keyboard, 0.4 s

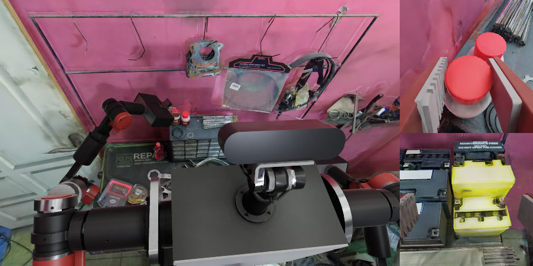R 508 827 485, -5 60 80, 100 -3 8, 70. L -56 751 609, 64 62 46, 58 0 -81, 26. Base. Camera 1045, 5 83 56, 100 -6 0

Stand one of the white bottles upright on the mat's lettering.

L> a4 r9 s4 x12
